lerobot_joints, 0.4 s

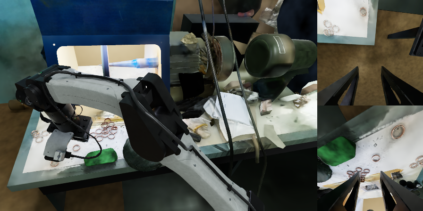R joints 56 145 134 -75 13 -106, 313 147 58, 22 -7 -97, 31 95 0, 46. L joints 33 94 72 -75 7 115, 229 374 124, -3 -16 -99, -99 -14 5, 49. Camera -84 3 549, 72 -18 -67, -16 -98 9
{"right_j1.pos": 56.1, "right_j2.pos": 144.9, "right_j3.pos": 133.7, "right_j4.pos": -74.9, "right_j5.pos": 12.9, "right_j6.pos": -106.5, "right_grip.pos": 47, "left_j1.pos": 32.6, "left_j2.pos": 93.6, "left_j3.pos": 72.5, "left_j4.pos": -75.4, "left_j5.pos": 6.7, "left_j6.pos": 115.0, "left_grip.pos": 50}

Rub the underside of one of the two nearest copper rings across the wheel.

{"right_j1.pos": 57.4, "right_j2.pos": 150.3, "right_j3.pos": 140.4, "right_j4.pos": -75.9, "right_j5.pos": 14.2, "right_j6.pos": -108.1, "right_grip.pos": 46, "left_j1.pos": 33.2, "left_j2.pos": 93.3, "left_j3.pos": 74.1, "left_j4.pos": -76.1, "left_j5.pos": 8.2, "left_j6.pos": 117.5, "left_grip.pos": 50}
